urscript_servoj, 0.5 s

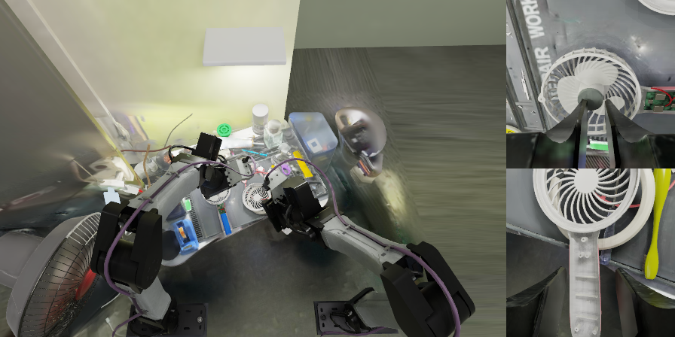R joints 31 86 38 -2 -8 -4, 282 -53 37, 49 46 -74, 64 -77 -6, 46. L joints -17 105 71 -38 11 54, 362 134 46, 23 -28 -93, -94 -31 -14, 16. Camera -11 14 860, 48 0 -88, -2 -100 -1
servoj([0.5484, 1.4933, 0.6719, -0.0275, -0.1411, -0.0651]) # right
rq_move(121) # right
servoj([-0.3009, 1.8264, 1.2314, -0.6609, 0.1995, 0.9512]) # left
rq_move(209) # left

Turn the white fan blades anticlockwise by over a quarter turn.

servoj([0.5460, 1.4935, 0.6719, -0.0275, -0.1412, -0.0663]) # right
servoj([-0.3000, 1.8318, 1.2349, -0.6478, 0.2088, 0.9490]) # left
rq_move(255) # left
